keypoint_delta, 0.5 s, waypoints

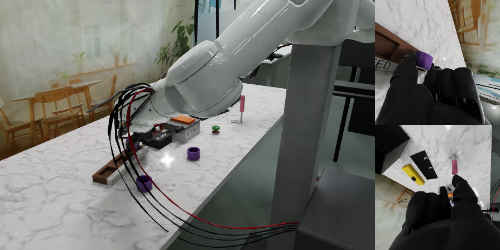R 245 301 1231, -10 92 -38, 98 3 -18, 31, tips 2 -116 201, 1 -160 199, -9 -122 125, 3 -126 100, 12 -121 79. L -196 442 911, -59 77 23, 37 0 93, 41, tips -28 113 221, -22 163 202, -22 125 120, -8 126 111, 4 126 102. Camera 496, 0 39 92, 100 1 0

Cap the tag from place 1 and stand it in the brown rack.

R500500500495500501504500499t501499500 L501510501496500491504500514t500500500i500500500
